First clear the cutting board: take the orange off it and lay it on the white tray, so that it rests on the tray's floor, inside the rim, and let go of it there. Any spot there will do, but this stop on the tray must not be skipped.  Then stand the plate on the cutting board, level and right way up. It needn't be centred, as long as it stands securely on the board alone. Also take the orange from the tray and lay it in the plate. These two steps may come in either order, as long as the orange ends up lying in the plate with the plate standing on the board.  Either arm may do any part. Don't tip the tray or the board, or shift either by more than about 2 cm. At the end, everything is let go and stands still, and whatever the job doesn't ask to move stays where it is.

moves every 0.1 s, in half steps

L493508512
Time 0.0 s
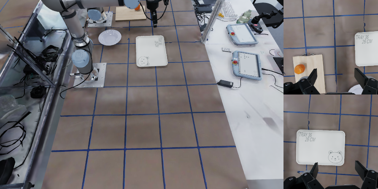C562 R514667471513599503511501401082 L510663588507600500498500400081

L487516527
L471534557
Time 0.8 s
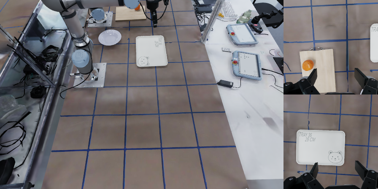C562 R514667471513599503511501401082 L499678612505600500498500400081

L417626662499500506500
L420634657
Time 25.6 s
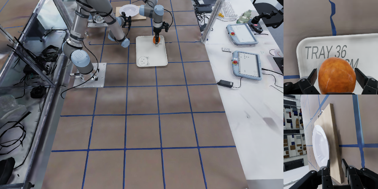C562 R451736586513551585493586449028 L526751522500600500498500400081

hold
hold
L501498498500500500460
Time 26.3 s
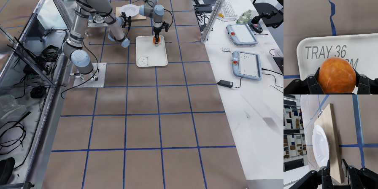C562 R451736586513551585492586449028 L526751522500600500498500400062

L500500500500500500460
L498484504500500500460
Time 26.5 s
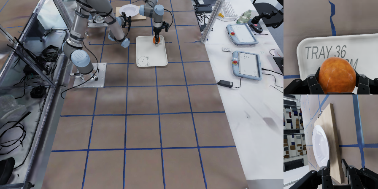C562 R451736586513551585493586449028 L526750522500600500498500400062

L496470507500500500460
L481444531500500500460
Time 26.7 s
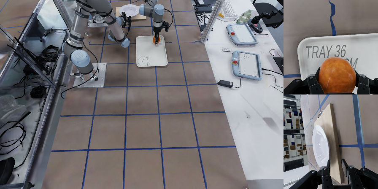C562 R451736586513551585493586449028 L526749522500600500498500400062

L468422555
L442414594
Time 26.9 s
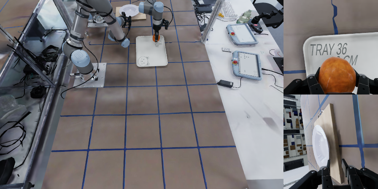C562 R451736586513551585492586449028 L524744525500600500498500400062

L422414626
L405424651
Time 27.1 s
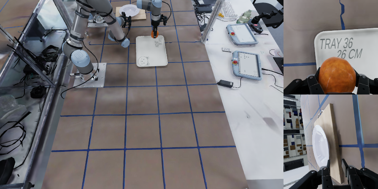C562 R451736586513551585492586449028 L520739532500600500498500400062

L395434668
L388446678
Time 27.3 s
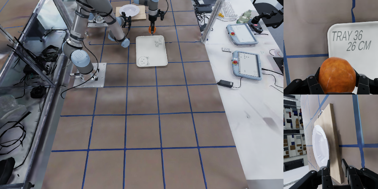C562 R451736586513551585492586449028 L514734542500600500498500400062

L386456681
L384466685
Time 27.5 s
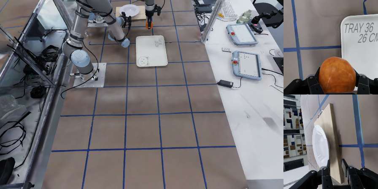C562 R451736586513551585492586449028 L507731553500600500498500400062

L381474686
L381480686
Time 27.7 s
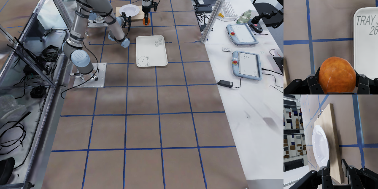C562 R451736586513551585492586449028 L501729564500600500498500400062

L380486687
L380492687
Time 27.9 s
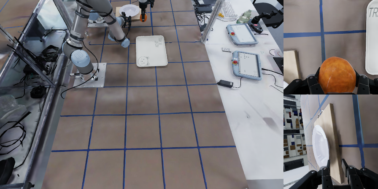C562 R451736586513551585492586449028 L494728575500600500498500400062

L380496687
L380502687
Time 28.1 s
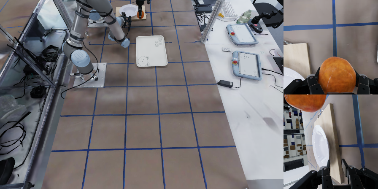C562 R451736586513551585492586449028 L487728587500600500498500400062

L381506686
L379512685
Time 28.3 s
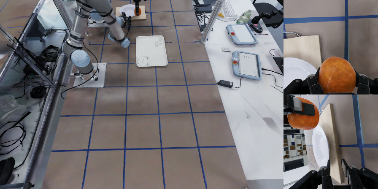C562 R451736586513551585492586449028 L480728598500600500498500400062

L379518685
L385526674
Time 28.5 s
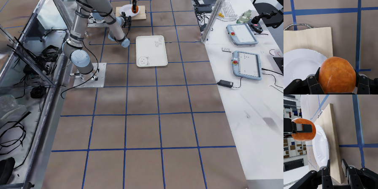C562 R451736586513551585492586449028 L473728610500600500498500400062

L392532662
L409538635
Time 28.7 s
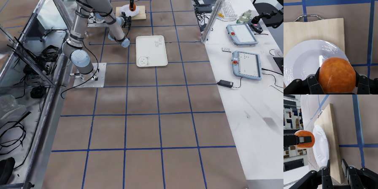C562 R451736586513551585492586449028 L466730620500600500498500400062

L424542611
L445540580
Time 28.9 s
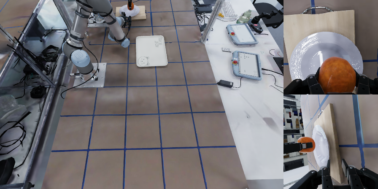C562 R451736586513551585492586449028 L462732627500600500498500400062

L462538552
L477528531
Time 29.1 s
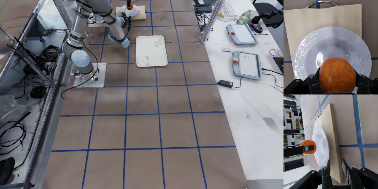C562 R451736586513551585492586449028 L459734631500600500498500400062

L487518516
L492512507
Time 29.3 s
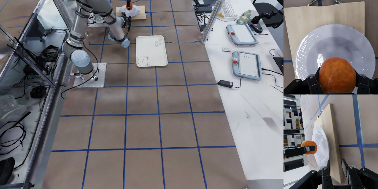C562 R451736586513551585492586449028 L459735632500600500498500400062

L495508504
L496506503
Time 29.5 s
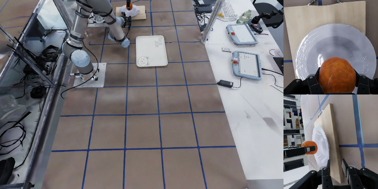C562 R451736586513551585492586449028 L458736632500600500498500400062

L497504501
L497504501
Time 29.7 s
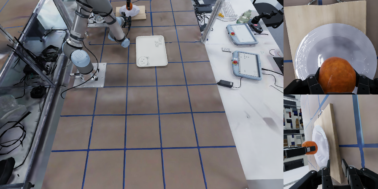C562 R451736586513551585492586449028 L458736632500600500498500400062

hold
hold
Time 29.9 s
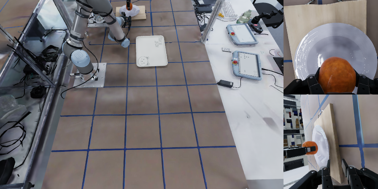C562 R451736586513551585492586449028 L458736632500600500498500400062

L500516500
L501532498
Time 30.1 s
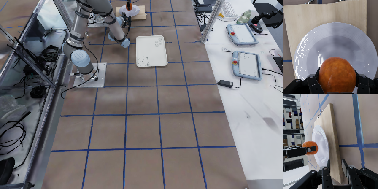C562 R451736586513551585492586449028 L458737632500600500498500400062

L501544498
L501550498
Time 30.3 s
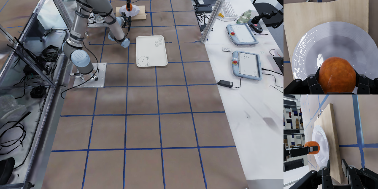C562 R451736586513551585492586449028 L458740632500600500498500400062

L501546498
L500540500
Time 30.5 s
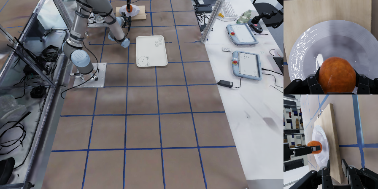C562 R451736586513551585492586449028 L458743632500600500498500400062

L500528500
L500520500
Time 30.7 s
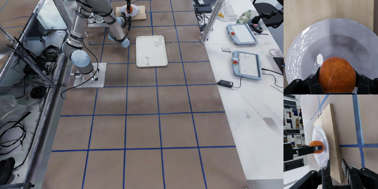C562 R451736586513551585492586449028 L458745632500600500498500400062

L500512500
L500506500
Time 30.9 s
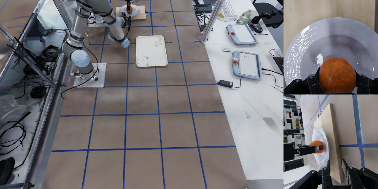C562 R451736586513551585492586449028 L458745632500600500498500400062

hold
hold
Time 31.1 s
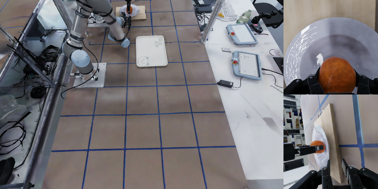C562 R451736586513551585492586449028 L458746632500600500498500400062

L501500498500500500520
L501500498500500500520
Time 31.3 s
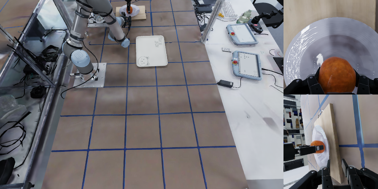C562 R451736586513551585492586449028 L458746632500600500498500400062

L501500498500500500520
L500500500500500500520
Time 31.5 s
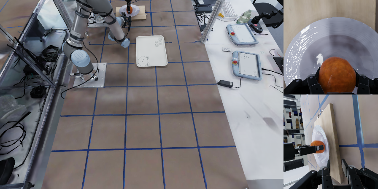C562 R451736586513551585492586449028 L458746632500600500498500400068

L500498500500500500520
L502498501500500500507
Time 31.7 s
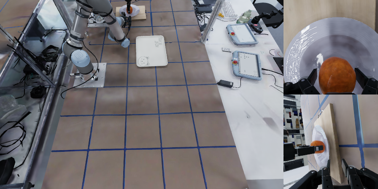C562 R451736586513551585492586449028 L458746632500600500498500400081

L502482501
L502464501
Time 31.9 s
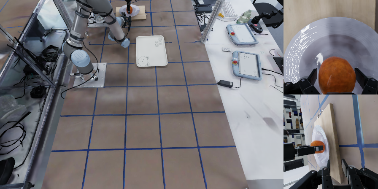C562 R451736586513551585492586449028 L458745632499600500498500400081

L502434501
L502410501
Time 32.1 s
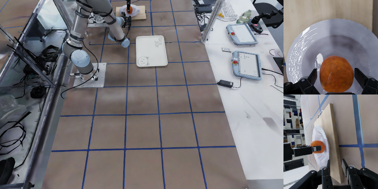C562 R451736586513551585492586449028 L458742632499600500498500400081

L502392501
L500382500
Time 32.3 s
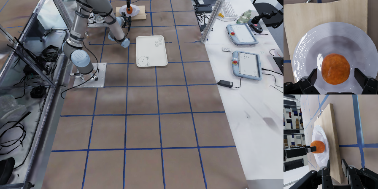C562 R451736586513551585492586449028 L458736632499600500498500400081

L500384500
L500388500
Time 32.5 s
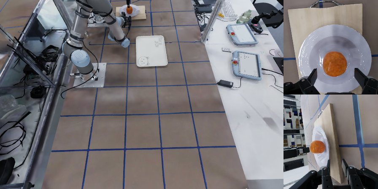C562 R451736586513551585492586449028 L458729632500600500498500400081

L500408500
L500428500
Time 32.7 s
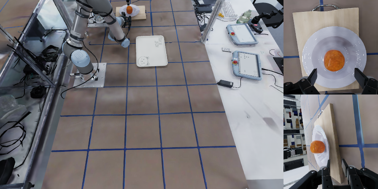C562 R451736586513551585492586449028 L458723632500600500498500400081

L500452500
L499472502
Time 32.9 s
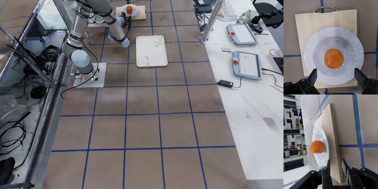C562 R451736586513551585492586449028 L458720632500600500498500400081

L499484502
L501492503
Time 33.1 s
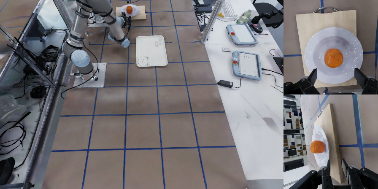C562 R451736586513551585492586449028 L458719632500600500498500400081

L501494503
L501496503
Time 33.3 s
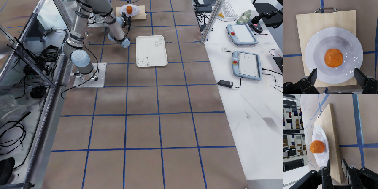C562 R451736586513551585492586449028 L458719632500600500498500400081

hold
hold
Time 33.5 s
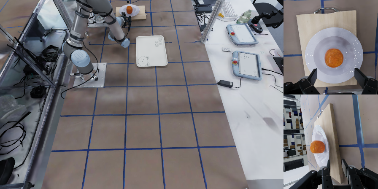C562 R451736586513551585492586449028 L458718632500600500498500400081

hold
hold
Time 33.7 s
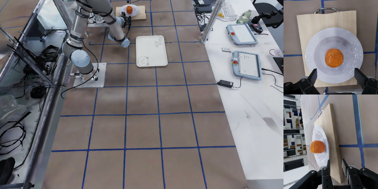C562 R451736586513551585492586449028 L458718632500600500498500400081

hold
hold
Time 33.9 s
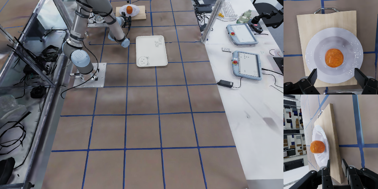C562 R451736586513551585492586449028 L458718632500600500498500400081

hold
hold
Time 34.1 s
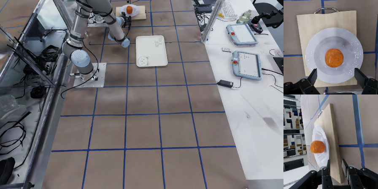C562 R451736586513551585492586449028 L458718632500600500498500400081

hold
hold
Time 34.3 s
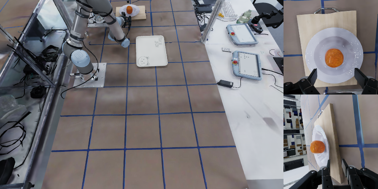C562 R451736586513551585492586449028 L458718632500600500498500400081

hold
hold
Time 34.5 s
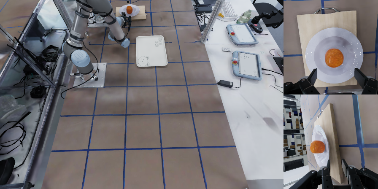C562 R451736586513551585492586449028 L458718632500600500498500400081

done
